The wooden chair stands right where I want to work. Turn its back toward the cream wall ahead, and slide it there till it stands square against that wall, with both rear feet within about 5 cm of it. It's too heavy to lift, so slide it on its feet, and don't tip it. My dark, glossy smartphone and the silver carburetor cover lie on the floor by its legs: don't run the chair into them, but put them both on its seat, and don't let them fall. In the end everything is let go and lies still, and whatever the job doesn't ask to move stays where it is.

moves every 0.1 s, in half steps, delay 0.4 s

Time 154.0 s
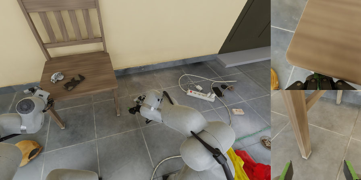C548 R495725411440550562572500570087e569623296 L346693386464574557583497556002e410629242

L460484539502502509498
L460484539502502509498
L460484539502502509498
L460484539502502509498
L460484539502502509498
L460484539502502509498
L500500500500500500498
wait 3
L504498483
L508496467
L516486439
L522478418
L520480428
L523468425501504502528
L523460422501506502528
L523452422500506503540
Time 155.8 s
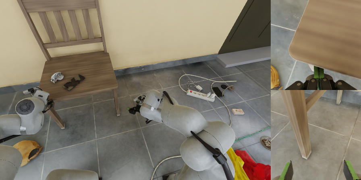C548 R495725411440550562572500570087e569623296 L348692382464575556582497557002e412631238

L523446425500506503540
L522452437501506502540
L518458448501506502540
L511478467498506501534
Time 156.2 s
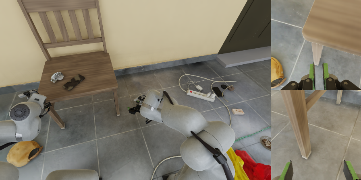C548 R495725411440550562572500570087e569623296 L350686372464575556582496558029e415638226

L506494482498506501521
L502504493498504501508
L499508498
L499508498
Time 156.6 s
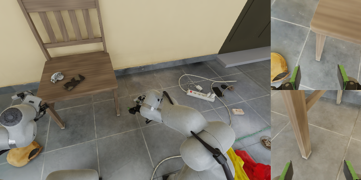C548 R495725411440550562572500570087e569623296 L353678363464574557582496557080e417645217

L499506498
L497506500
L497504500
L497502500
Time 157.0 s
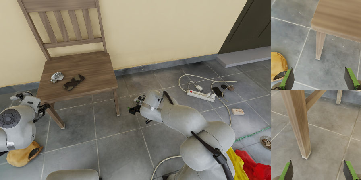C548 R495725411440550562572500570087e569623296 L354677363464574557582496557088e417647215

hold
hold
hold
hold
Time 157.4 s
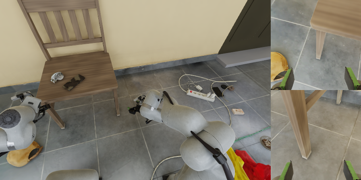C548 R495725411440550562572500570087e569623296 L354678362464574557583497556088e417647215

hold
hold
hold
hold
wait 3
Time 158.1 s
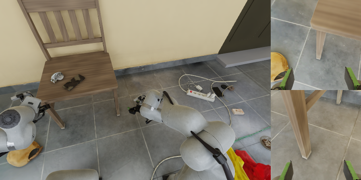C548 R495725411440550562572500570087e569623296 L354678362464574557583497556088e418647215

hold
hold
hold
hold
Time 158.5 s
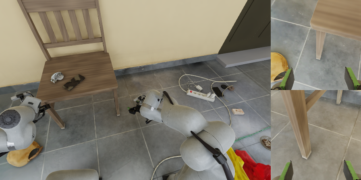C548 R495725411440550562572500570087e569623296 L354678362464574557583497556088e418647215

hold
hold
hold
hold
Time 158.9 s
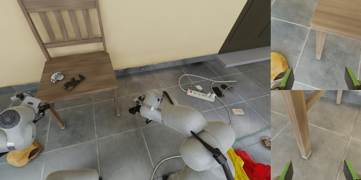C548 R495725411440550562572500570087e569623296 L353678362464574557583497556088e418647215

done
